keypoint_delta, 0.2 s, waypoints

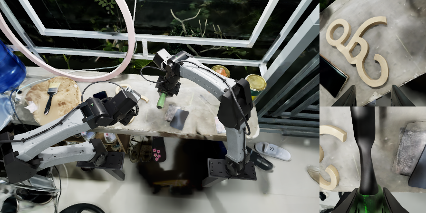R 20 697 474, -23 97 6, 94 24 -26, 25. L -142 666 378, 11 78 61, 80 30 -52, 36. Camera 845, 0 86 51, 100 0 0

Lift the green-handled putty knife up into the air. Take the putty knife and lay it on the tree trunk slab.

R476481496507498514480495512 L561479498508476532492474523
